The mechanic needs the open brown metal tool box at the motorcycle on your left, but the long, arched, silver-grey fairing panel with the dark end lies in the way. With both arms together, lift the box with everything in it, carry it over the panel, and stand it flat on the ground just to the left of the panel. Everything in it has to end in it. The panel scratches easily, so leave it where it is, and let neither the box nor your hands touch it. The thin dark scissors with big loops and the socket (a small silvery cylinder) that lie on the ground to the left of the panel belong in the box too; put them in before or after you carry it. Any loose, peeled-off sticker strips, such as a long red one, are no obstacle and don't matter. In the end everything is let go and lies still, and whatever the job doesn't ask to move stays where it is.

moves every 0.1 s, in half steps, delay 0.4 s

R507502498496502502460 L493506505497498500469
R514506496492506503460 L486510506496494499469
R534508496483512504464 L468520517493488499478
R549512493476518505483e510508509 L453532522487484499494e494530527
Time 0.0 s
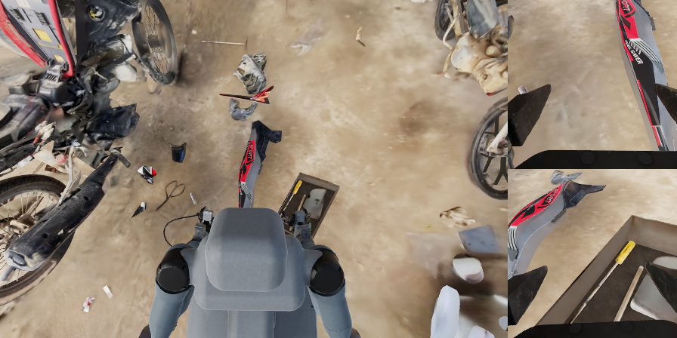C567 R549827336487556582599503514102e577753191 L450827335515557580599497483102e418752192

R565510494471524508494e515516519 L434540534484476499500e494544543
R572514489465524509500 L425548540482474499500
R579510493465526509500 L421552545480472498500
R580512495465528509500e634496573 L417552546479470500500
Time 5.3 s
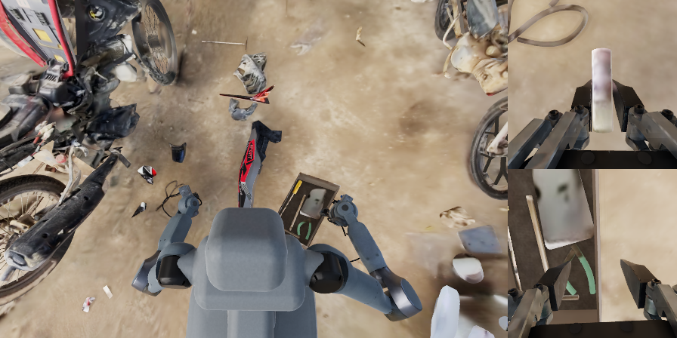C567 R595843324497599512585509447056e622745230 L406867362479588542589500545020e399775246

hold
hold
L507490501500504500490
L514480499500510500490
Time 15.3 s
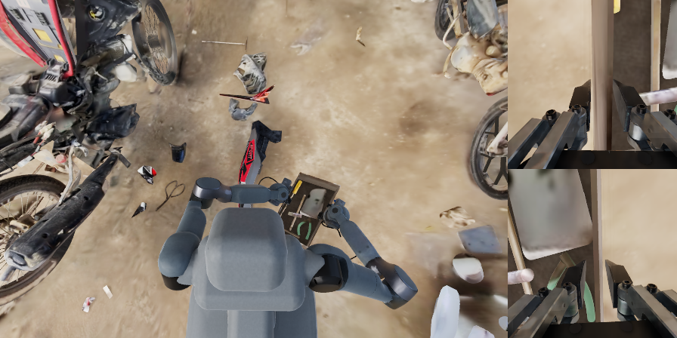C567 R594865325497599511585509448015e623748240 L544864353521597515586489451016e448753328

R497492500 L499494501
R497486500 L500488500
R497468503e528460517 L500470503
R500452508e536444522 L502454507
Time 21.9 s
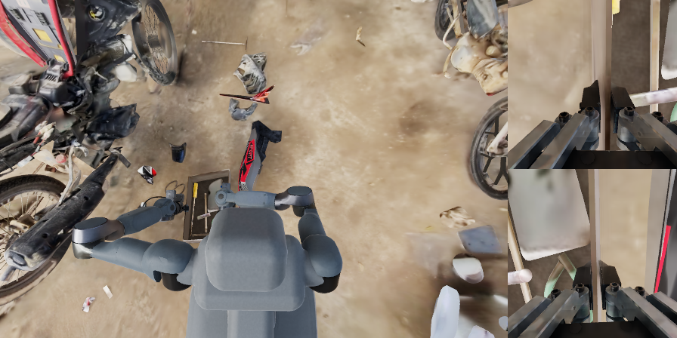C567 R461864342492599509600508500007e552761321 L404863341509597523599490502009e362720277

hold
hold
hold
hold
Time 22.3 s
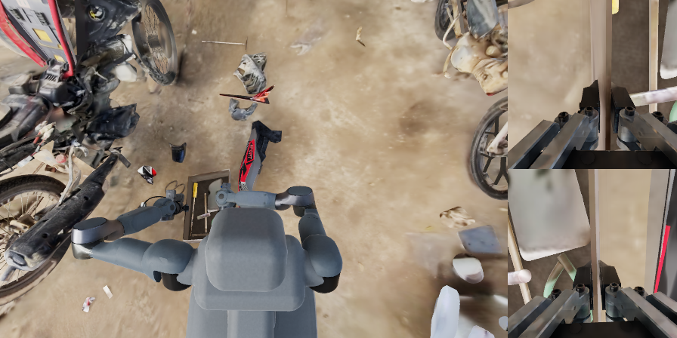C567 R461864342492599509600508499007e552761321 L404862341510597523599490502009e362719277

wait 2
L499504501
L500510500
R500500500501500499522 L500508500500500500520
R500498500500500497522 L500506500500500500521
R501488499499500499517 L501490499500500500516
R501476499500500500505 L501478496499500501505
R500446500 L501446496
R497422497e517488510 L503422497
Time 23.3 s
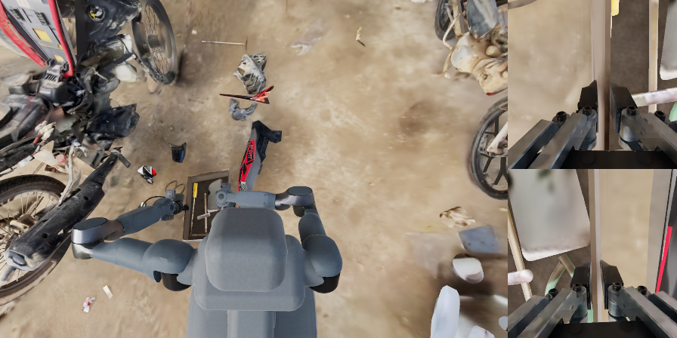C567 R461864342491599509600509500010e552761321 L403863341510597523599489503011e362720277

R497398500e521480516 L486426506499506501540
R501388499 L476440511497512503540
R518402501 L445464525492522512530
R534420498 L421484534487532518511
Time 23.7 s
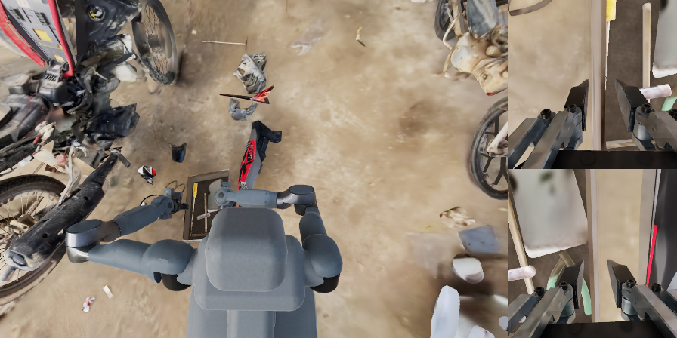C567 R462857342493599509600507499027e554759323 L403854341509597523599490503028e361715274

R568448497e568450524 L398502547485538522500
R583462497e586444519 L385516549483540525500
R596478501 L389540542481542526500
R586486494 L390556535482544529500
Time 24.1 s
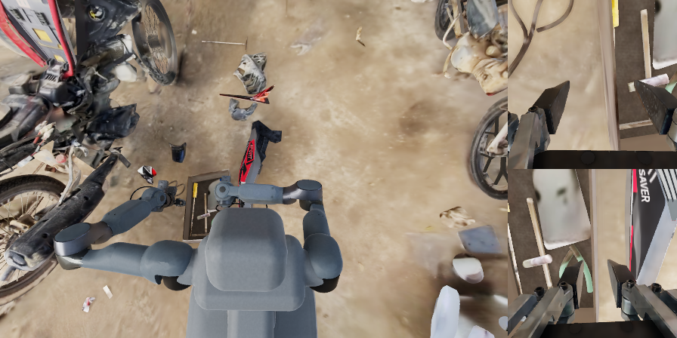C567 R463839342492599509600508499027e559754326 L397843343508598518600493493067e359709269

R559492491 L413572521483538528500e551516614
R536494493e530460511 L438584511484534523500e560528609
R514496494e508456521 L456566501487526518500
R510498501 L466546496491516513500
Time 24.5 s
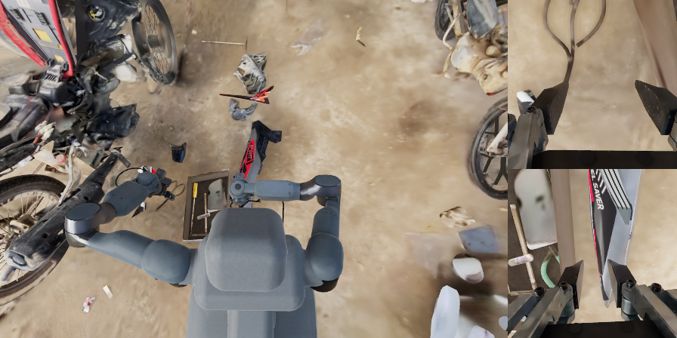C567 R482831343492599510600508499027e576745328 L376847354495600505591506460070e364708288

L480526492496508507500
R500500494 L491512495
L493506493e508498510
L493506493e508498510
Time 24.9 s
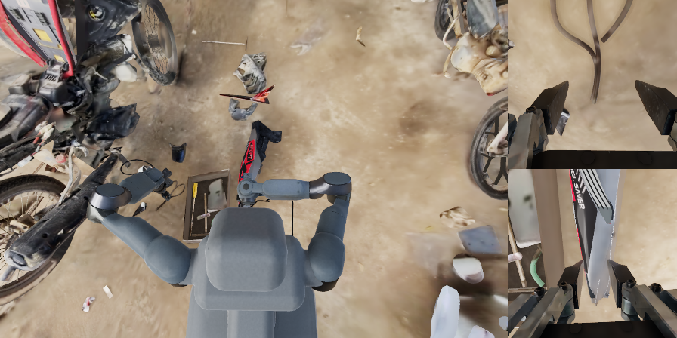C567 R488831342491599509600509499027e583740329 L368859358484599499580513442070e373712305

L493504496
L496504499
L497504497
L497504497
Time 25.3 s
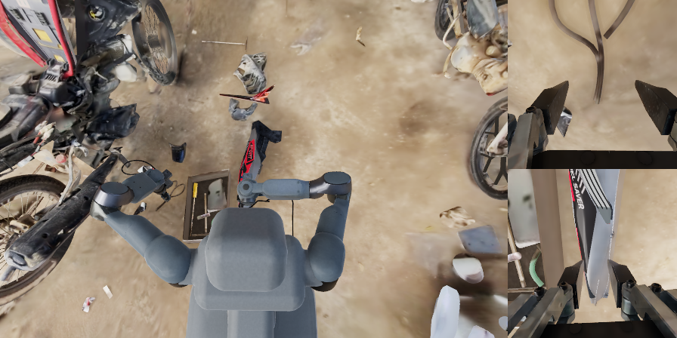C567 R488831342492599510600508499027e583739329 L366862357482598498578513439070e375713307

L497504497
L497504497
L497504497
L497504497
L497504497
L497502497
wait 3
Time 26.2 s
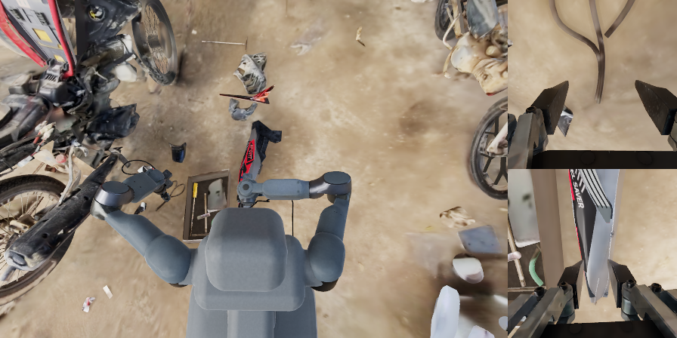C567 R488831342492599509600508500027e583739329 L365862357481598498578514439070e375713308

hold
L497516497499500501460
L496530496499500501460
L493556496497500500470
L486576498500498500489
L484566497
L483546492e528536517
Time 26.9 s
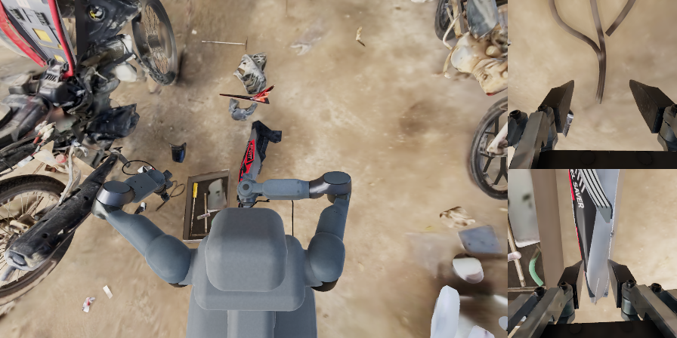C567 R488831342492599509600508500027e583739329 L365863357481598498578514439059e376714309

L490528499e525524517
L490522499
L491512498
L500500500
